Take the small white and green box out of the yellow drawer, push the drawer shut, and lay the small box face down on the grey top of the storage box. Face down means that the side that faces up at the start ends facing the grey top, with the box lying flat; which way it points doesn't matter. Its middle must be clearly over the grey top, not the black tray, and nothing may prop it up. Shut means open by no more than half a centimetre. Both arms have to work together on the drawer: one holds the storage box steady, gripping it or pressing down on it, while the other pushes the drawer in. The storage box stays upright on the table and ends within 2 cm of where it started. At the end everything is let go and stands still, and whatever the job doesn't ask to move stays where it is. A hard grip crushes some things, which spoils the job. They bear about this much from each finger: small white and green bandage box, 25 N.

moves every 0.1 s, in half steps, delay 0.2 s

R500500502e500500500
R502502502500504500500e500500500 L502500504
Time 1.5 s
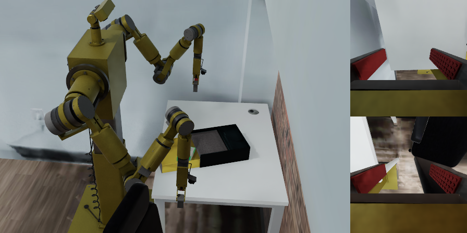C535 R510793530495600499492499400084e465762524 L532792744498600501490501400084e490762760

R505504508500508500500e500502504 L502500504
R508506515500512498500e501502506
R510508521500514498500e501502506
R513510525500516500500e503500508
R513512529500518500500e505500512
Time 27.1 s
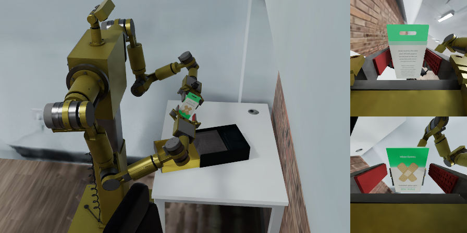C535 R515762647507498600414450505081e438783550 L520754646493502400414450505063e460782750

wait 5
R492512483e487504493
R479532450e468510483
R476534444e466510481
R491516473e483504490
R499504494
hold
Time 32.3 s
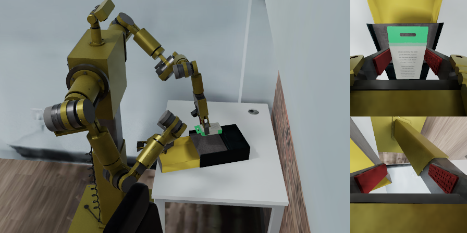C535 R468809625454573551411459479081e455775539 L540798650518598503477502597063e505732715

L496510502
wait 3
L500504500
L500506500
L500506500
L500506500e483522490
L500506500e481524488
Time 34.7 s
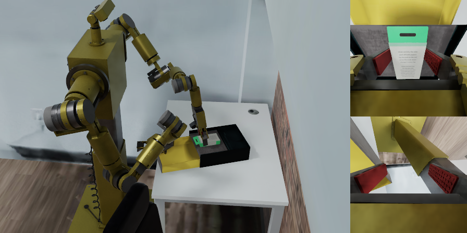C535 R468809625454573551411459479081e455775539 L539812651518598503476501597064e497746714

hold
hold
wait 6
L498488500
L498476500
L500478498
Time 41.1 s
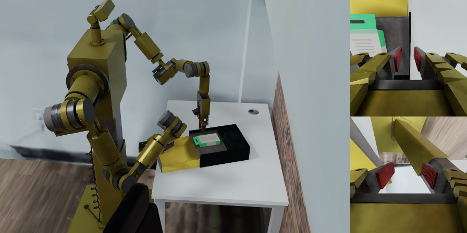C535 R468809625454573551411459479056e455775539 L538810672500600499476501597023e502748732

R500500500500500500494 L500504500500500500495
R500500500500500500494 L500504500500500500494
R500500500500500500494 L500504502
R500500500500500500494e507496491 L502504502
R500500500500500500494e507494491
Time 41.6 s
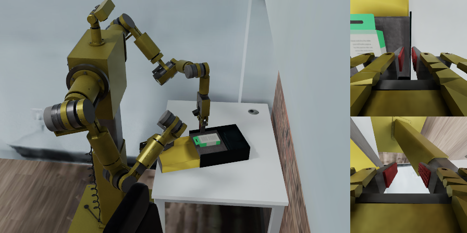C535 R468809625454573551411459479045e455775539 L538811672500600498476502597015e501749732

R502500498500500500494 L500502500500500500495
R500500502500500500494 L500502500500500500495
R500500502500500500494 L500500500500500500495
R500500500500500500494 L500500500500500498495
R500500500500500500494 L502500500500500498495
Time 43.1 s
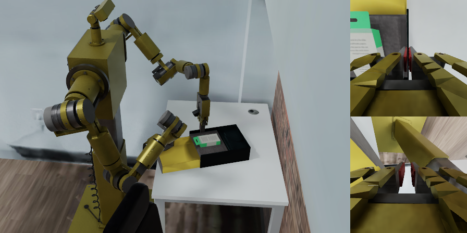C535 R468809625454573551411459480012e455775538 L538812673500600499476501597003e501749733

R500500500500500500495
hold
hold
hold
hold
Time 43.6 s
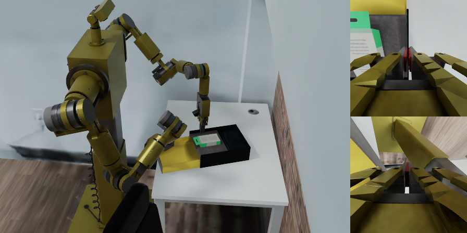C535 R468809625454573551411459480000e455775538 L538812673500600499476501597003e501749733

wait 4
R504510502
R510522503
R510524501
R508522501
R510522503
R514522503
R514522503
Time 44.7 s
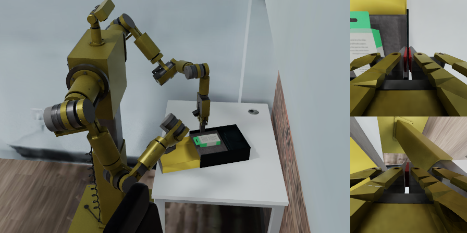C535 R470815625454573551411459480000e456775538 L538812673500600499476501597003e501749733

R512520503
R517516504
R521514504
R523512506
R521510506
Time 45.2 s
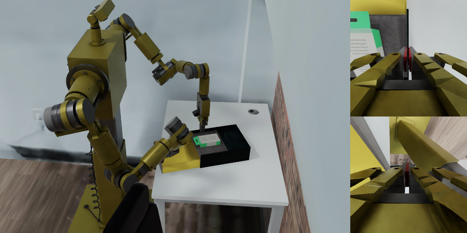C535 R474820626454573551411458480000e457774539 L538812673500600499476501597003e501749733

R523504506499500494500
R525500505499500490500
R527500505501498490500
R527500505501498490500
R515500505499500494500
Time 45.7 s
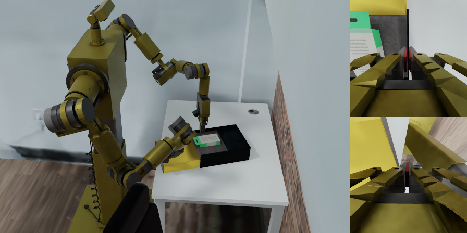C535 R481822628457575551410462480000e459773541 L538812673500600499476501597003e501749733

R517500504499500494500
R525500505499500490500
R527498507501498488500
R527500505501498488500
R514500503
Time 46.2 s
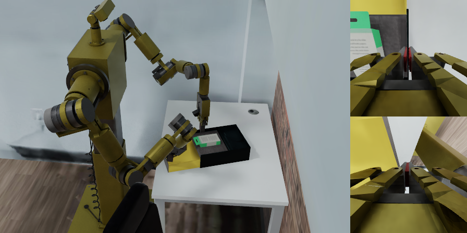C535 R487822629464578551407470480000e461771542 L538812673500600499476501597003e501749733

R514500503499500494500
R525500505499500492500e512490495
R527500507499500490500e514490495
R527500505499500488500
R527500505501498490500
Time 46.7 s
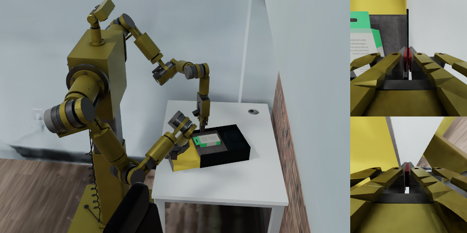C535 R493822631470581550405478479000e463770542 L538812673500600499476501597003e501749733

R527500505501498490500
R527500505499500488500
R525500505499500490500
R525500505501500490500
R527498507501500488500
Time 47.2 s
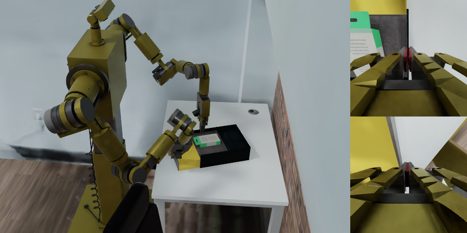C535 R500822632479584550403488479000e465769542 L538812673500600499476501597003e501749733

R527500505499498488500
R525500505499498490500
R525498507501500490500
R527500507501500488500
R527502505499500488500
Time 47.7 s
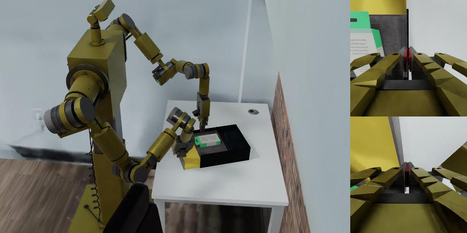C535 R508822634487586550402498479000e466768542 L538812673500600499476501597003e501749733

R523500504499498490500
R521500504499498492500
R523500506499500492500
R521500506501500492500
R517500504501500492500
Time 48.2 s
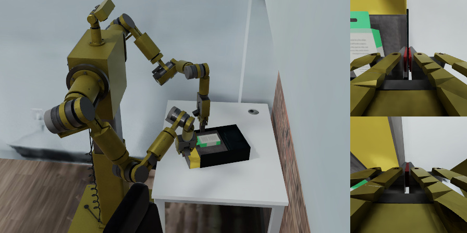C535 R514822635495587550403507478000e466767543 L538812673500600499476501597003e501749733

R514500503499500492500
R508500501
R508500501e499502512
R512500503e502500516
R513498505
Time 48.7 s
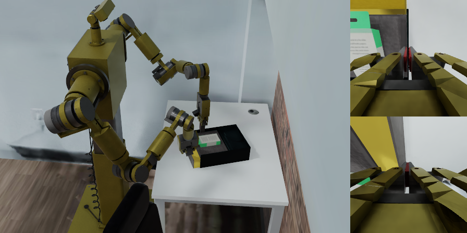C535 R519822636501587550403513478000e467767543 L538812673500600499476501597003e501749733

R510500503
R510500503
R508500503
R508500501
R506498501
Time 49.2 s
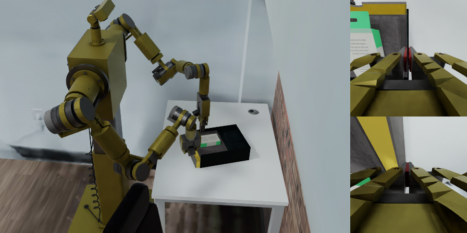C535 R521822637501587549403513478000e467767545 L538812673500600499476501597003e501749733

R506498501
R506500501
R506500501
R506500501
R504500502
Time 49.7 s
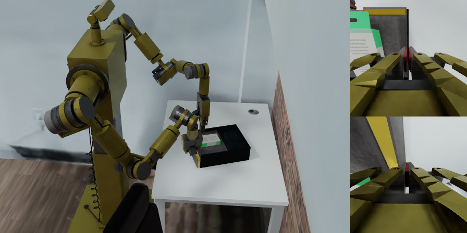C535 R523822637501587549403513478000e468766546 L538812673500600499476501597003e501749733

R504500502
R504500502
R504500502e507492493
R504498502e509492493
R504500498
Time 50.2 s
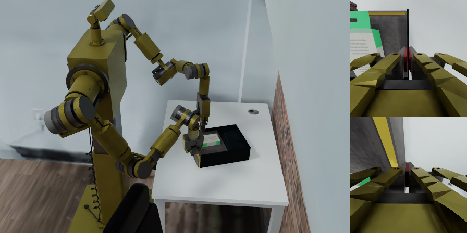C535 R524822638501587549403513478000e469765547 L538812673500600499476501597003e501749733

R504500500
R504500502
R504500502
hold
hold
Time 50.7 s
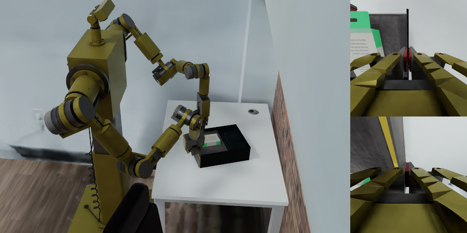C535 R525822638501587549403513478000e470764546 L538812673500600499476501597003e501749733

hold
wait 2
L500500500500500500523
L500500500500500500523
L500500500500500500517
hold
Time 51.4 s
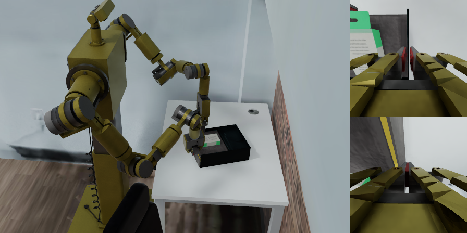C535 R526822638501587549403513478000e471764546 L538812673500600499476501597015e501749733

hold
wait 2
R494492497 L500492500
R487482491 L500482500
R485480488 L500478500
R485482490 L500480500
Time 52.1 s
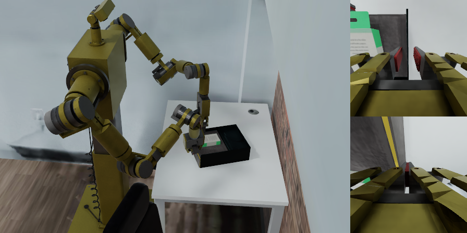C535 R525820638501587549403514478000e470764546 L539811673501600499476501597024e501749732

R489486491 L500484500
R491484491 L500484498
R491480487 L500480498
R492480485 L500478500
R492480485 L500480500
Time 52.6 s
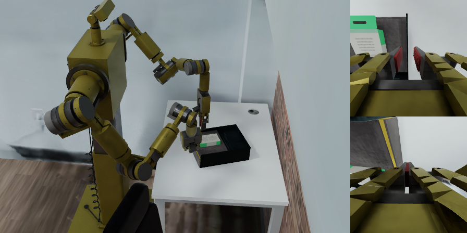C535 R522815635501587549403514478000e470764543 L539806673501600499476501597024e502747732

R493484487 L500484498e511482505
R495484486500500500526 L500484498e513480505
R494480484500500500526 L502480502
R494480484500500500520 L500480500
R496480484 L500480500
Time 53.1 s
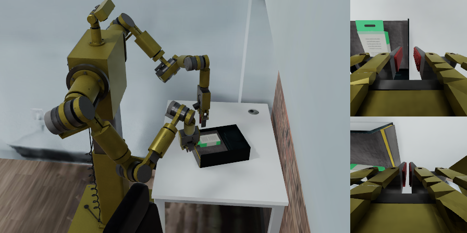C535 R519811631501587549403514478013e470764540 L539801673501600499476501597024e504744732

R497484486 L500484500
R499492494 L500492498
hold
hold
hold
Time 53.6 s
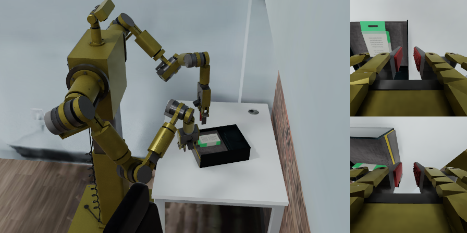C535 R518807628501587550404514478025e470763538 L539797673501600499476501597024e505742732

hold
hold
hold
hold
hold
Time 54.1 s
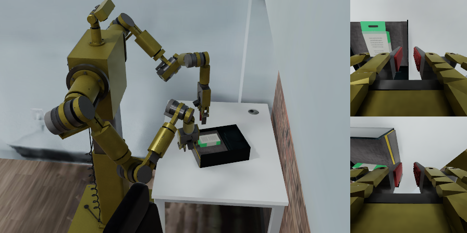C535 R518807628501587550403514478025e470763538 L539797673501600499476501597024e505742732

hold
hold
hold
hold
hold
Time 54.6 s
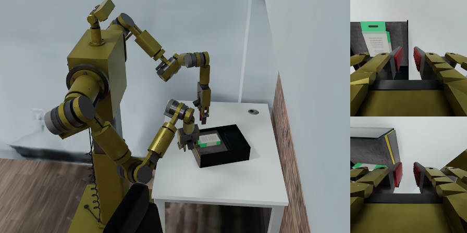C535 R518807628501587550403514478025e470763538 L539797673501600499476501597024e505742732

hold
hold
hold
hold
hold
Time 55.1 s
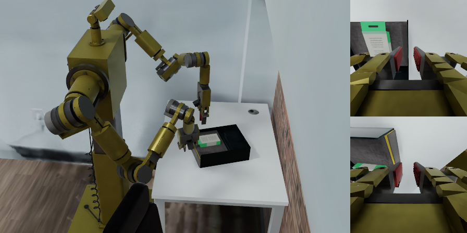C535 R518807628501587550403514478025e470763538 L539797673501600499476501597024e505742732

done
